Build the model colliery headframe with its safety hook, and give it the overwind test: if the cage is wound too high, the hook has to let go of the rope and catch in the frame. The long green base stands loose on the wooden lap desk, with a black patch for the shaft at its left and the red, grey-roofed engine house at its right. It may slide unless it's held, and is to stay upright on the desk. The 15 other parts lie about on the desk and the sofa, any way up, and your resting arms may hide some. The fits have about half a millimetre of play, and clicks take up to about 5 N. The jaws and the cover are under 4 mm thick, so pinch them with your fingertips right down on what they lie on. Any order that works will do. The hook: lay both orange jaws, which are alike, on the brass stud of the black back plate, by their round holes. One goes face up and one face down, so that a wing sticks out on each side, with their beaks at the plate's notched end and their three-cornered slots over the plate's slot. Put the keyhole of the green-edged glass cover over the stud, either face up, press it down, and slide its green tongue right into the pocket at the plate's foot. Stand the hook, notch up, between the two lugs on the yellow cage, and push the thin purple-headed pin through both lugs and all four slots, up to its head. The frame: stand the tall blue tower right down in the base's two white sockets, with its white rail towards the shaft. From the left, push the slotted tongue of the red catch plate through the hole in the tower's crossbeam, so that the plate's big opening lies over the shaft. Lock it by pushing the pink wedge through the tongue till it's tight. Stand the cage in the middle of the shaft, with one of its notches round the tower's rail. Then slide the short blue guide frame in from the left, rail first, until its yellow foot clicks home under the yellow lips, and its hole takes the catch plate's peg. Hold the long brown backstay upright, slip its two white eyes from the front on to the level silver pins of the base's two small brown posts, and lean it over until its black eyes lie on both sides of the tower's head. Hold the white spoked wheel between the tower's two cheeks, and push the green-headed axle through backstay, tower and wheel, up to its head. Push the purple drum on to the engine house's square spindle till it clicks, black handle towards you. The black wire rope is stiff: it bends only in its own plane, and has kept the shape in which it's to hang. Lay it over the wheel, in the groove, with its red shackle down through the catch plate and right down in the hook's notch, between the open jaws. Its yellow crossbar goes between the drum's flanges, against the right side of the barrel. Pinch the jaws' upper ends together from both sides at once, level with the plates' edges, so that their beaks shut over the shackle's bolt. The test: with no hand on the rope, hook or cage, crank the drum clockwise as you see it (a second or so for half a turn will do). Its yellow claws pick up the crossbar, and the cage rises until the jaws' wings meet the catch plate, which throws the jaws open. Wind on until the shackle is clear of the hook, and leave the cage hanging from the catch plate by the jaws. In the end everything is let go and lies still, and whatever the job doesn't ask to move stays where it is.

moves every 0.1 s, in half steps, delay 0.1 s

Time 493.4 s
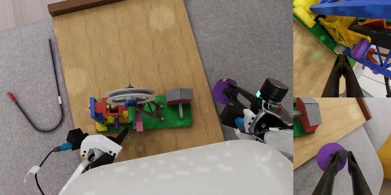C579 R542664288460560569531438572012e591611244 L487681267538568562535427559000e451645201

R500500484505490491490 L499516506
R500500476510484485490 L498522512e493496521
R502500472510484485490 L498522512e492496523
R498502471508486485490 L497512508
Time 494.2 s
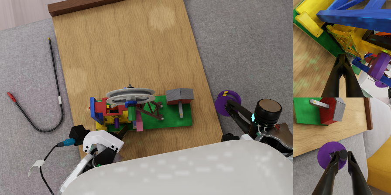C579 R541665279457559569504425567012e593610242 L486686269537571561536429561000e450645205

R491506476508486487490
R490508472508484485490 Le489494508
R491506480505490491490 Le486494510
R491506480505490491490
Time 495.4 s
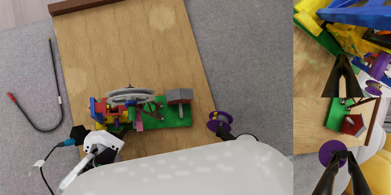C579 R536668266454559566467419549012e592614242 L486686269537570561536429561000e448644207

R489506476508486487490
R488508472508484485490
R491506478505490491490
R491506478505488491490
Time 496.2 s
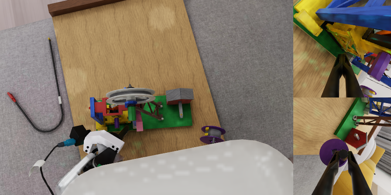C579 R533671257452560564444423531012e589619243 L486686269537570561536429561000e447643209

R480506485511482483490
R482504487508484487490
R478502497508486489490
R475504502510484485490
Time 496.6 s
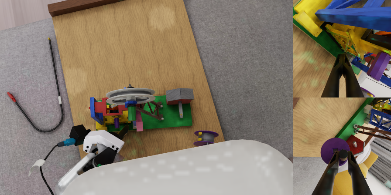C579 R530672254451561562434427520012e587621244 L486686269537570561536429561000e446643209

R475502504510484487490
R485500504507490493490
R487502504505494493490
R485502506505492491490
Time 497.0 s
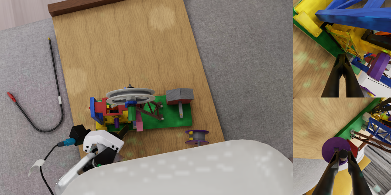C579 R526673255451561562427432509012e584623246 L486686269537570561536429561000e446643209

R483500508505492493490
R485500508505492495490
R487500506505492495490
R489500506505494495490
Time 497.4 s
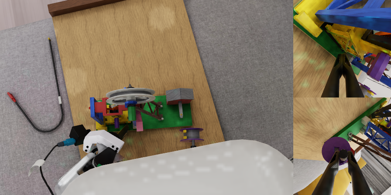C579 R523673256450562561423436502012e581625248 L486686269537570561536429561000e446642210

R489500504503496494490 Le493496507
R493500507 Le493496507
R495500509502498498490
R495502507
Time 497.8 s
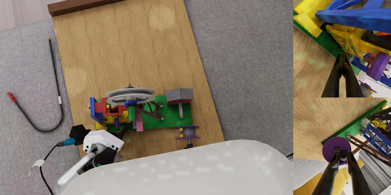C579 R521673257451562561421439498012e580625249 L486686269537570561536429560000e445642210

R495502507500496498490
R495500505
R497500506
R497500506502500500490
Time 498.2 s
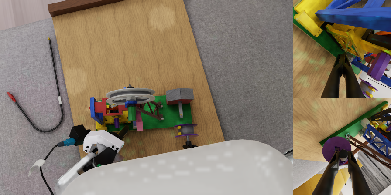C579 R520673258450563560420440496012e579625250 L486686269537571561536429561000e445642210

R497500506
R495500505502498498490
R495500505e490494513
R495500505
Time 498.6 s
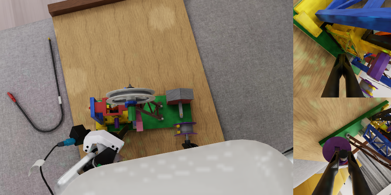C579 R520674259451562560420441495012e578625251 L486686269537570561536429561000e445642210

R497500506
R497502506500498500490
R497502504
R495500503500498498490
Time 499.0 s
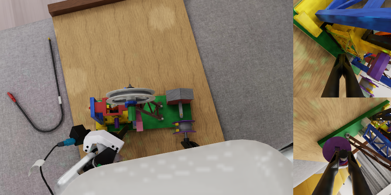C579 R519674260450562560419441494012e577624252 L486686269537570561536429561000e445642210

R495500503
R497500504
hold
hold
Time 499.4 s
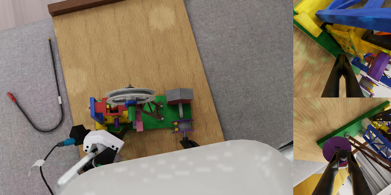C579 R519674261450563560419442493012e577624253 L486686269537570561536429561000e445642210

hold
L500502500
L500504498
L500504498
L500504498
L500506498
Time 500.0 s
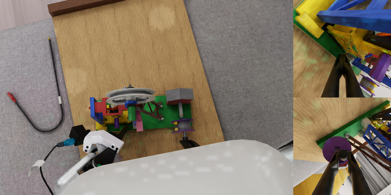C579 R519674261450563560419442494012e577624253 L486686269537570561536429560000e445642210

L501506496
L503506496
L502506498
L502504498
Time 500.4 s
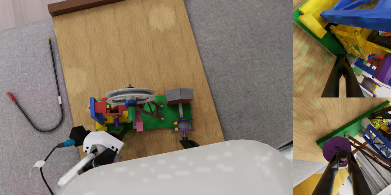C579 R519674261450563560419442494012e577624253 L486687269537570561536429560000e445642210

L500504498
L500504498
L500504498
L500504498
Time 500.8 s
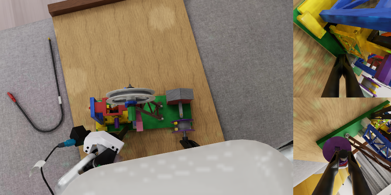C579 R519674261450563560419442494012e577624253 L486687269537570561536428560000e446642210

L500504498
L500504498
L501504496
R498498500502500500490 L501504496
R498498502504502501490 L501504496
L501504496
R500500502 L501504496
R499500504 L501504496
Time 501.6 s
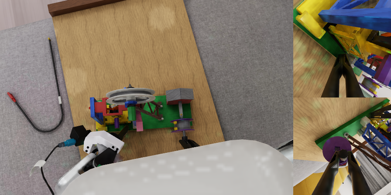C579 R518674261451562561419442494012e576624253 L486687269537570561536428560000e446642210

R499500504 L501504496
R499500504 L501504496
R499500506e492492511 L501504496
R499500506e492492511 L501504496
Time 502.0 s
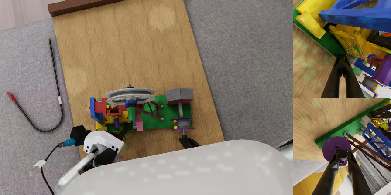C579 R518674262451562561419442494012e576624253 L486687269537570561536428560000e446642210

R497500504 L501504496
R498500502 L501504496
R496500501 L501504496
R496500501 L501504496
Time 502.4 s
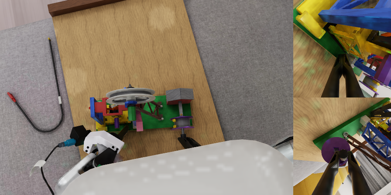C579 R518674262450562561419442493012e575623254 L486687269537570561536428560000e446642210

R496500501 L501504496
R496502501 L501504496
R496502501 L501504496
L501504496
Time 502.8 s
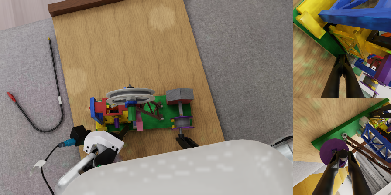C579 R517674262450562561419442493012e574624255 L486687269537570561536428560000e446642210

R498502502 L501504496
R496502501e489498508 L501504496
R496502501e486496510 L501504496
L501504496
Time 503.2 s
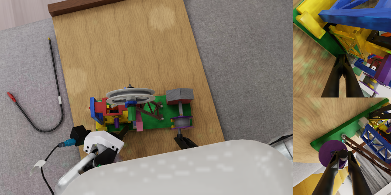C579 R516674262451562561419442494012e573624255 L486687269537570561536428560000e446642210

R498502502 L501504496
R496502501 L501504496
R496502499 L501504496
R498502502 L501504496
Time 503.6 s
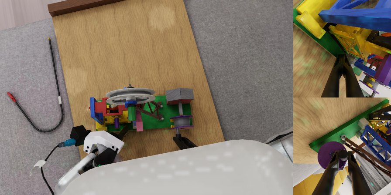C579 R515675263451562561419442493012e571624256 L486687269537570561536428560000e446642210

R497502504 L501504496
R497502504 L501504496
R497500504 L501504496
R497500504 L501504496
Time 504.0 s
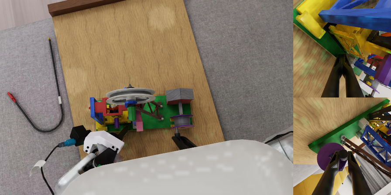C579 R515675263451562561419442493012e571624256 L486687269537570561536428560000e446642210

R499500506 L501504496
R499498508 L501504496
R501498508 L501504496
R501498508 L501504496
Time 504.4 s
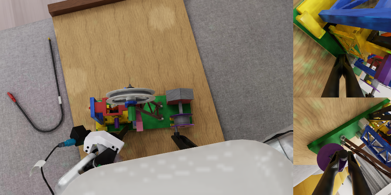C579 R514675264451562561419442494012e571624256 L486687269537570561536428560000e446642210

R501500508 L501504496
R501500508 L501504496
R501498506 L501504496
R501498506 L501504496
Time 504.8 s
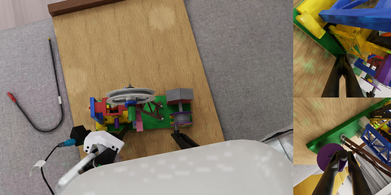C579 R514675265451562561419442493012e571624257 L486687269537570561536428560000e446642210

R499498508 L501504496
R499500508 L501504496
R499500506 L501504496
R501498506 L501504496
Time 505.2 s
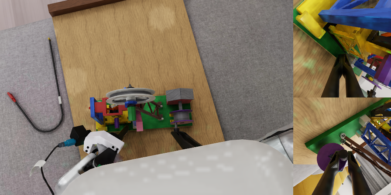C579 R514675266451562561419442493012e571623257 L486687269537570561536428560000e446642210

R501498506 L501504496
R501500506 L501504496
R499500508 L501504496
R499500506 L501504496
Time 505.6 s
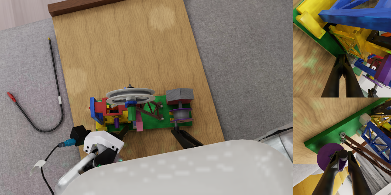C579 R514675267451562561419442493012e571623257 L486687269537570561536428560000e446642210

R499498506 L501504496
R501498506 L501504496
R501498508 L501504496
R501500508 L501504496
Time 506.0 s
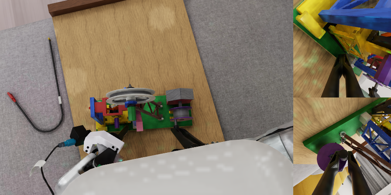C579 R514675268451562561419442493012e571623257 L486687269537570561536428560000e446642210

R499500506 L501504496
R499500506 L501504496
R499500506 L501504496
R501498506 L501504496
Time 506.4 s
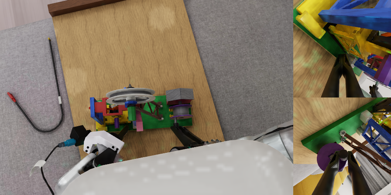C579 R514675269451562561419442493012e570622258 L486687269537570561536428560000e446642210

R501498506 L501504496
R501498506 L501504496
R499500506 L501504496
R499500506 L501504496
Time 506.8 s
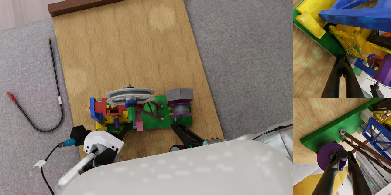C579 R514675270451562561419442493012e571622258 L486687269537570561536428560000e446642210

R499500506 L501504496
R501498506 L501504496
R499498504 L501504496
R499500506 L501504496
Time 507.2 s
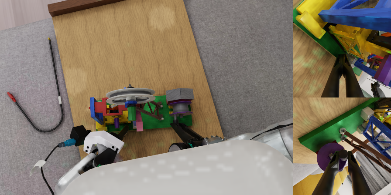C579 R514675271451562561419442493012e570622258 L486687269537570561536428560000e446642210

R499500506 L501504496
R499500506 L501504496
R499498506 L501504496
R501498506 L501504496
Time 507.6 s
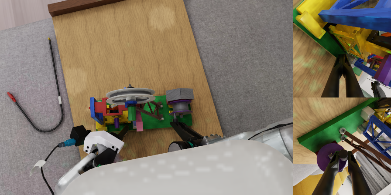C579 R514676271450562561419442494012e570622258 L486687269537570561536428560000e446642210

R501498504 L501504496
R501498504 L501504496
R501498504 L501504496
R501498504 L501504496
R501498504 L501504496
R501498504 L501504496
R501498504 L501504496
R501498504502500500514 L501504496
R501498504502500500509 L501504496
R501498504502502498506 L501504496
